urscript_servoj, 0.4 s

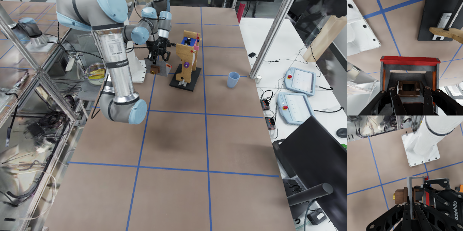R joints 21 -69 143 -118 105 -91, 240 -205 267, 0 5 -100, 27 96 5, 7. L joints -19 -139 -93 -125 -115 -167, 256 -172 217, -14 -65 -75, 97 -23 2, 60. Camera 414 -1141 1008, -3 58 -82, 100 6 0
servoj([0.3652, -1.2060, 2.4878, -2.0603, 1.8273, -1.5873]) # right
rq_move(234) # right
servoj([-0.3229, -2.4220, -1.6210, -2.1820, -2.0024, -2.9193]) # left
rq_move(79) # left

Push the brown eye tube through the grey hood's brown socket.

servoj([0.3656, -1.2081, 2.4858, -2.0625, 1.8267, -1.5874]) # right
rq_move(255) # right
servoj([-0.3191, -2.4286, -1.6337, -2.1302, -1.9855, -2.9100]) # left
rq_move(196) # left
